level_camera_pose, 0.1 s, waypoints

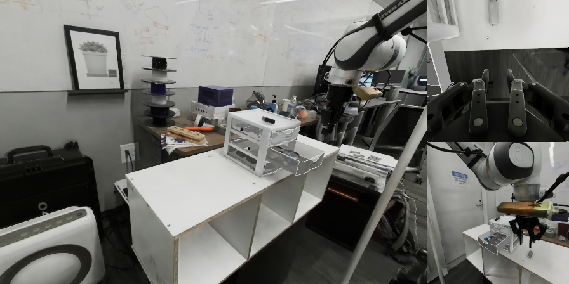R 438 218 719, 2 100 4, 79 -4 62, 33. Camera 359, 3 38 92, 100 -8 0
R609554430502600504579496562033

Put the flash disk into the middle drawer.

R599566444500600500579500562033
